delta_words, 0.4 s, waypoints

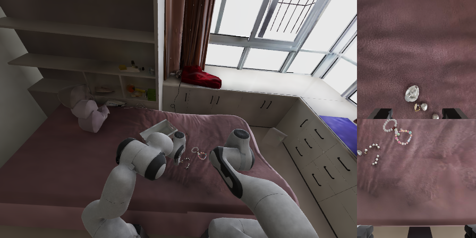R 291 792 436, -2 100 4, 100 2 -5, 78. L 35 1057 630, 3 100 1, 27 -2 96, 45. Camera 1148, 2 71 71, 100 -3 0

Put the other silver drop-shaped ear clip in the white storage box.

L right 4 down 41 near 3 ccw 2 tipleft 1 open 1
